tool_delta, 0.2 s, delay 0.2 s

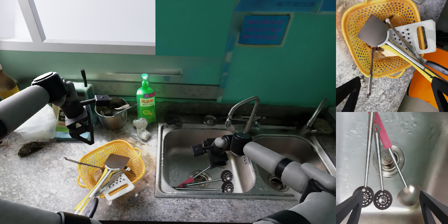R 202 781 609, -21 96 17, -21 -21 96, 71. L -241 545 521, 29 96 -4, 36 -15 -92, 89. Camera 978, 2 65 76, 100 -3 0

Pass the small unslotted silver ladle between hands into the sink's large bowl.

R518509459500499499519 L500500500500500500501
